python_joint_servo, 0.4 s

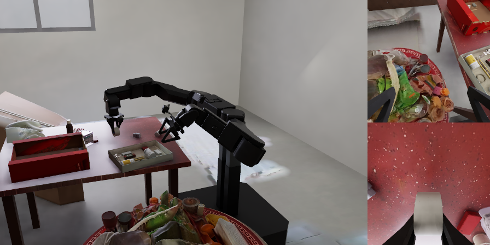R joints -103 37 108 -55 -76 87 61, 629 -292 93, -2 0 -100, 97 25 -2, 30. L joints 94 -72 -66 132 85 50 -69, 511 291 256, 78 -14 -61, -17 -98 0, 99. Torso joints 204. Base. Camera 902 1556 803, -34 -88 -34, -93 36 0
right.servo_j([-1.797, 0.638, 1.884, -0.965, -1.326, 1.520, 1.068])
right.gripper.move(0.030)
left.servo_j([1.640, -1.250, -1.144, 2.311, 1.491, 0.876, -1.211])
left.gripper.move(0.099)
torso.move(0.204)
base.move(0.000, 0.000, 0.000)

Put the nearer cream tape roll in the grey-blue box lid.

right.servo_j([-1.811, 0.638, 1.884, -0.965, -1.326, 1.519, 1.061])
right.gripper.move(0.000)
